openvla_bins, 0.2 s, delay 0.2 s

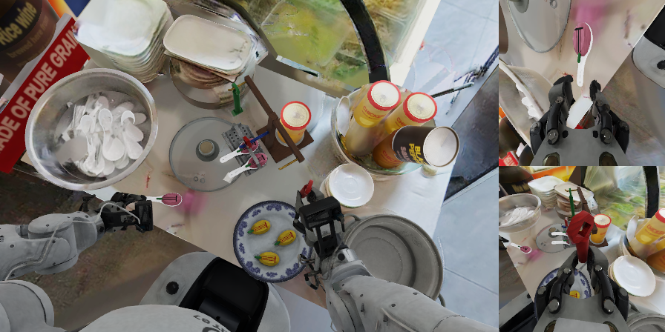R 117 59 674, -32 -79 53, 94 -32 9, 16. L -300 103 838, 37 -20 91, 1 98 21, 29. Camera 891, 0 -27 -96

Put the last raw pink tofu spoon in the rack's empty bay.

128 128 128 128 128 128 0 127 124 142 126 129 130 63
